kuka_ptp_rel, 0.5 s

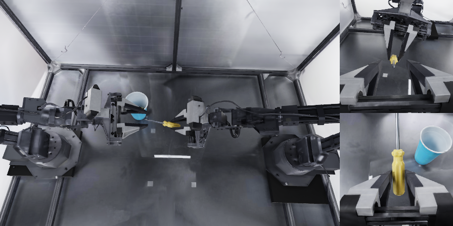R joints -7 -5 32 -7 9 -5, 63 3 209, 10 81 -58, 99 -1 16, 18. L joints 8 -33 55 12 -9 -11, 52 95 278, 12 -96 -25, -99 -13 1, 37. Camera -185 23 839, 42 -1 -91, 3 -100 2

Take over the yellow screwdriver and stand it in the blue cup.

R: GRIP(4.5)
L: PTP_REL {A1 0.44, A2 4.53, A3 -0.86, A4 -1.27, A5 -3.68, A6 1.53}
L: GRIP(36.0)
